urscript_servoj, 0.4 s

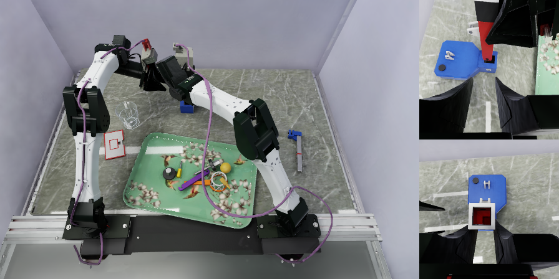R joints 43 132 117 -24 40 28, 498 37 159, 87 -5 -49, -6 -100 -1, 24. L joints -5 144 136 -66 69 72, 508 122 147, 3 -93 -36, -100 -3 1, 37. Camera -197 -38 878, 53 -2 -85, -1 -100 1
servoj([0.7426, 2.3087, 2.0445, -0.4173, 0.6943, 0.4878]) # right
rq_move(184) # right
servoj([-0.0928, 2.5105, 2.3728, -1.1546, 1.1988, 1.2639]) # left
rq_move(146) # left

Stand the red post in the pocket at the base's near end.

servoj([0.7484, 2.3124, 2.0443, -0.4253, 0.6914, 0.4895]) # right
rq_move(224) # right
rq_move(144) # left
